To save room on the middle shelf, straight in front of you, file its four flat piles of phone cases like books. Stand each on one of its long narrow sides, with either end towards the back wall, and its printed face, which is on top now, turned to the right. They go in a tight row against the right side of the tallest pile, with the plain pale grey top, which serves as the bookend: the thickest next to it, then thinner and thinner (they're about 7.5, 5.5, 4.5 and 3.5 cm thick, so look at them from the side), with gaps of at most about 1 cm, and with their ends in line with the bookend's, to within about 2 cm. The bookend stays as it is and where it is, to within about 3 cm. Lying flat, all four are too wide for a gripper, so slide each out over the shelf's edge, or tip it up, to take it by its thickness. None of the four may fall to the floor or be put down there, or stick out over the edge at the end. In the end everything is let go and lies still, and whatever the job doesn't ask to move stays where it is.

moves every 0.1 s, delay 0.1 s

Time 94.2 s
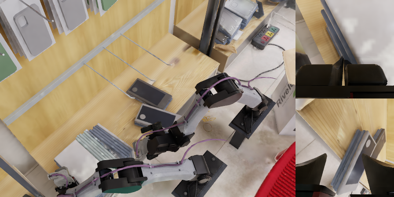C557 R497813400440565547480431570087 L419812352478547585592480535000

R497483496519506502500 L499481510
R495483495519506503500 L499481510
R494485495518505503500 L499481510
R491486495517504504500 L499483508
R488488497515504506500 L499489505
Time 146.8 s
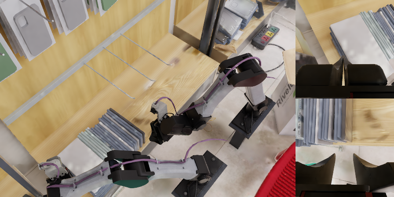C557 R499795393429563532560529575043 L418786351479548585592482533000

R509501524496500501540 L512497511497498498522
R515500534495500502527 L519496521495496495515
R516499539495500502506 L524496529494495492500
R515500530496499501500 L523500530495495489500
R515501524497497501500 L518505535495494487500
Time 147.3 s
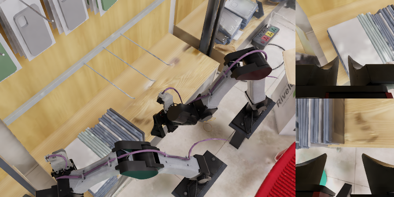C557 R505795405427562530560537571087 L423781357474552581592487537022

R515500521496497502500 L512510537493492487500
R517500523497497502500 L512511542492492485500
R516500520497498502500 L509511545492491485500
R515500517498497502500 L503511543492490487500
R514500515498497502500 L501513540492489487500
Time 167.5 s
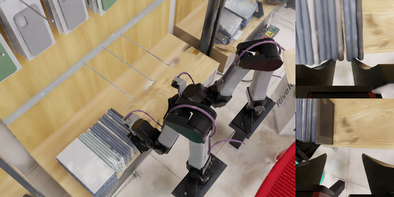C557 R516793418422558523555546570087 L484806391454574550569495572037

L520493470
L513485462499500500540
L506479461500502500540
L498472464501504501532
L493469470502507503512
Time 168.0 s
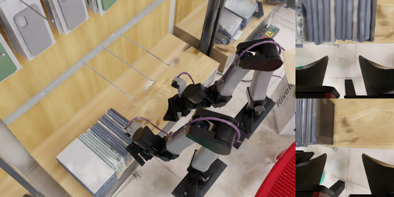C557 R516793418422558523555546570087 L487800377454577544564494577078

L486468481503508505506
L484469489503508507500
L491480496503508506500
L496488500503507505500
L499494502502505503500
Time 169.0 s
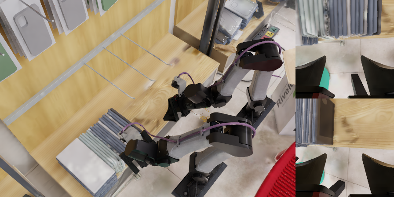C557 R516793418422558523555546570087 L483791369454575547568495573087

L501496502502502501500
L501496502502502501500
L501496502502502502500
L500496502502502502500
L501496502502502502500
L501496502502502502500
L501496502502502502500
L501496502502502502500
L501496502502502501500
L501498501
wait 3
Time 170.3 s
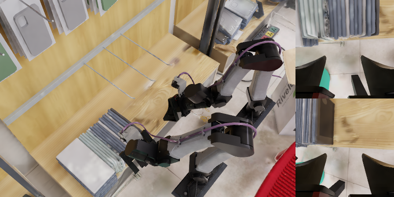C557 R516793418422558523555546570087 L483790369454574549569495573087

hold
hold
hold
hold
hold
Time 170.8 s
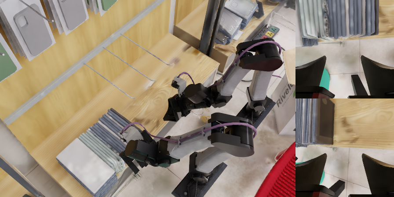C557 R516793418422558523555546570087 L483790369454574549569494572087

done
